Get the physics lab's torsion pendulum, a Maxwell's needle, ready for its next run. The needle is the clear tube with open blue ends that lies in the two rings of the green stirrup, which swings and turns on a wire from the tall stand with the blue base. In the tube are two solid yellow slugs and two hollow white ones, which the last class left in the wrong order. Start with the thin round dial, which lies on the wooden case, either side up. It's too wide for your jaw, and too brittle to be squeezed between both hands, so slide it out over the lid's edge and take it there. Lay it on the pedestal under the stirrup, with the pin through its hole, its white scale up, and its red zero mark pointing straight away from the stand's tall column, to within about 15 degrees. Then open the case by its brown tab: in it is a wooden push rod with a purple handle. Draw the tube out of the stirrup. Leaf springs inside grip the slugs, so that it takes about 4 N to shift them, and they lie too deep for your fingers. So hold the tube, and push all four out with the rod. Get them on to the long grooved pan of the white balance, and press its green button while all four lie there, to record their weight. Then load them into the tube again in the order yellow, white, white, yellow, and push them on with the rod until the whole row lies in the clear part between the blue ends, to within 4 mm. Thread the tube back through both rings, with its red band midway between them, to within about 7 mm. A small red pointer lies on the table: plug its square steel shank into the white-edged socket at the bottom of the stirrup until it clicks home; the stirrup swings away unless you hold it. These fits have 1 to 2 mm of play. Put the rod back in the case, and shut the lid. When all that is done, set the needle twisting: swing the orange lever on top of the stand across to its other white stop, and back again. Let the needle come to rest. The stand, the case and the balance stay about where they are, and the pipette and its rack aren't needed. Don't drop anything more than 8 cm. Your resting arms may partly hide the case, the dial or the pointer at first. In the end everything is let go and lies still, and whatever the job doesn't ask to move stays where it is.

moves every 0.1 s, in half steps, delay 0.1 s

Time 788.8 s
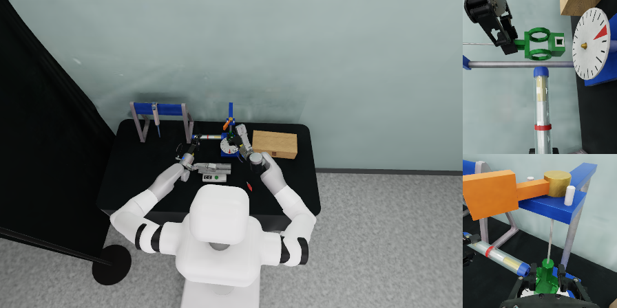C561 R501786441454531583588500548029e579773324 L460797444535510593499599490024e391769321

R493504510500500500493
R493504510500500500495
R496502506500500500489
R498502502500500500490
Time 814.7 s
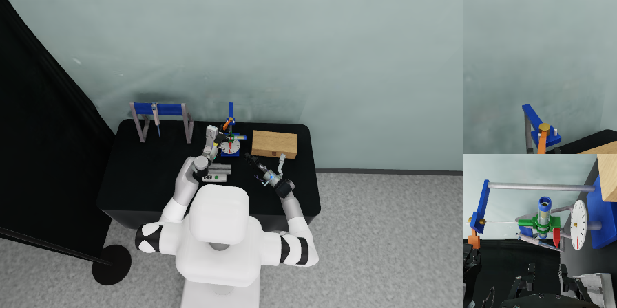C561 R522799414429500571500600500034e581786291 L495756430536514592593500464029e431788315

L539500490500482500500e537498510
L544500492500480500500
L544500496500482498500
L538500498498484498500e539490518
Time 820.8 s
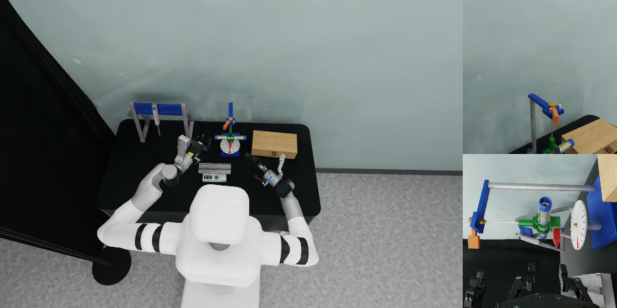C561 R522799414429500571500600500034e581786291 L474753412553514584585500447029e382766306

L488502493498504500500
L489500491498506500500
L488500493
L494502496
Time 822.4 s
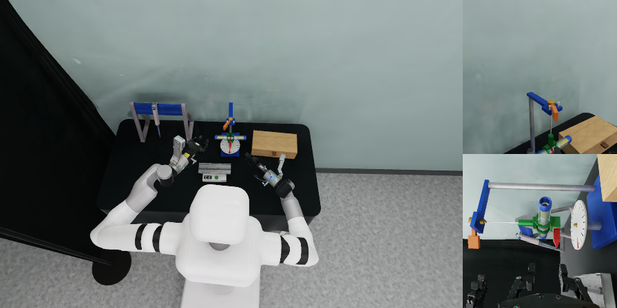C561 R522798414429500571500600500034e581786291 L471753410556514582583500444029e379763303

hold
hold
hold
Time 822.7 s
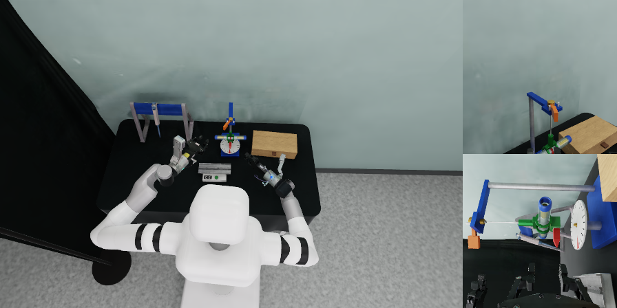C561 R522798414429500571500600500034e581786291 L471753410556514582583500444029e379763303

hold
hold
hold
hold
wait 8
done
